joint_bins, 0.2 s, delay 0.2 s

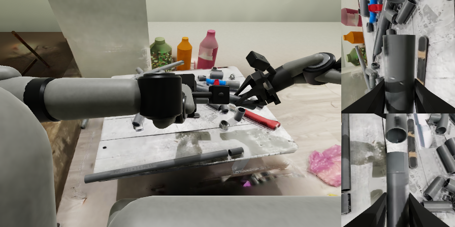R joints -41 84 -41 -125 42 8 -59, 434 -140 113, 1 76 -65, 100 -1 1, 25. L joints -58 50 -73 -149 3 74 -9, 432 11 121, 69 -25 -68, -71 0 -71, 32. Torso joints 0. Base. Camera 64 58 440, 69 0 -72, 0 -100 0

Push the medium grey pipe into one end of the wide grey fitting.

128 126 128 127 128 132 128 0 119 128 125 132 141 124 138 0 128 128 128 128
